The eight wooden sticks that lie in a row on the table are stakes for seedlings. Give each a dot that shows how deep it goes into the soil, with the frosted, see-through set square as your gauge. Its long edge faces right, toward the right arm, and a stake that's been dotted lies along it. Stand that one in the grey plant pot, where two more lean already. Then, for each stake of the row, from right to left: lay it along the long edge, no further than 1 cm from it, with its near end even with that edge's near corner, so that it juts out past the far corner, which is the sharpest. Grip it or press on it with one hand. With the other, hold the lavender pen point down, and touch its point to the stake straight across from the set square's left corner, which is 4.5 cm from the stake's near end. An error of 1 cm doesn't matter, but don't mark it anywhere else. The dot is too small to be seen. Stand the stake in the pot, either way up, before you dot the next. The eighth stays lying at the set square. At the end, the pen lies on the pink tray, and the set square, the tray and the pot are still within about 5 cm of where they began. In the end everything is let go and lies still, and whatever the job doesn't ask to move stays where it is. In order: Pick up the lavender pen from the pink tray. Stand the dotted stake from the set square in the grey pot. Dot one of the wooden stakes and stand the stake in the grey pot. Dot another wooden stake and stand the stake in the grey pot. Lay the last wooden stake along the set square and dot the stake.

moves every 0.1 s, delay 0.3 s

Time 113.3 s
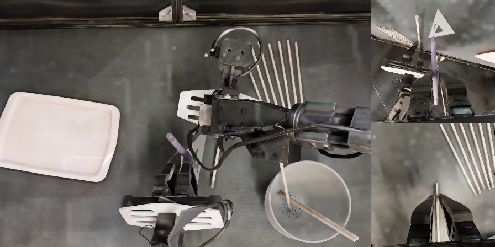C573 R518674310507593535598500481003 L499655287516548586405531501009

R490498496 L503503501
R492496497 L501502501
R494495497 L501502501
R494494498 L502501501
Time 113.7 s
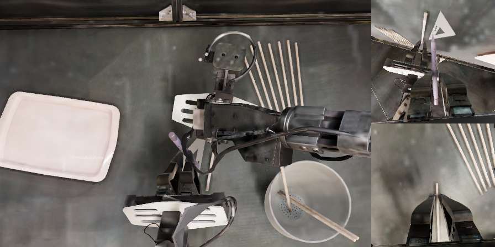C573 R516676310507593535598499481003 L500656288515549586405531499009

R494495497
R494494498
R496496498
R497496499
R498497500
